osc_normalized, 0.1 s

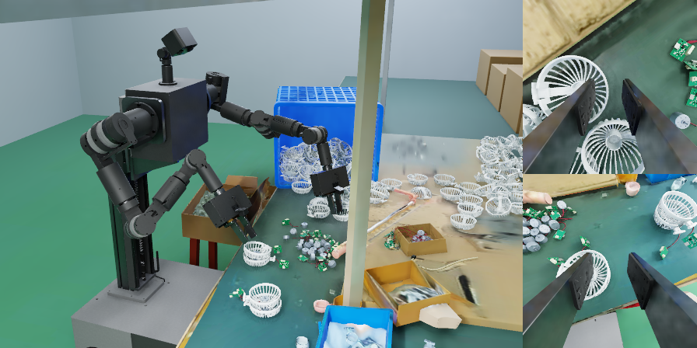R 420 -275 118, 64 -14 -76, -21 -98 0, 37. L 611 166 56, 30 -17 -94, -50 -86 0, 28. Camera 959 -1611 856, -33 88 -34, 94 35 0

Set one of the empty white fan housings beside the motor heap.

[0.000, 0.000, 0.000, 0.000, 0.000, 0.000, 0.14, -0.007, -0.006, -0.036, 0.000, 0.000, 0.000, 0.39]
